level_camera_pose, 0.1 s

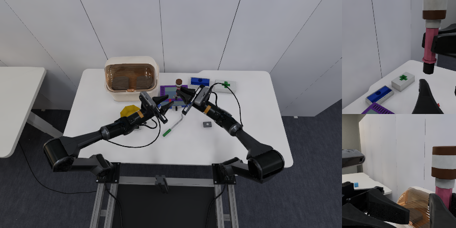R 29 673 461, -83 -17 54, 54 0 84, 14. L -23 709 432, 81 5 59, 59 2 -81, 34. Camera 1079, -1 89 45, 100 2 0
R507668365417483554554500584014 L494677358581505559559502419034

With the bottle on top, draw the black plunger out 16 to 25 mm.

R507668365417483554554500584000 L499678361581504559558502419034
